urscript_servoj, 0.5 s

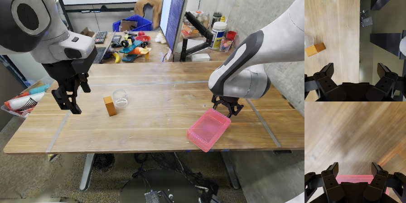R joints 2 17 -10 -141 7 158 -11, 477 -327 40, 1 -1 -100, -74 -67 0, 65. L joints -1 -41 0 -154 -1 112 46, 328 246 302, 0 -2 -100, -100 2 0, 85. Camera 16 29 617, 69 0 -72, -2 -100 -2
servoj([0.0405, 0.2927, -0.1810, -2.4598, 0.1150, 2.7559, -0.1847]) # right
rq_move(60) # right
servoj([-0.0106, -0.7144, 0.0065, -2.6809, -0.0114, 1.9616, 0.8016]) # left
rq_move(0) # left

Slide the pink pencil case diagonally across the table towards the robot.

servoj([0.0427, 0.0286, -0.2137, -2.4108, 0.0051, 2.4368, -0.1211]) # right
rq_move(0) # right
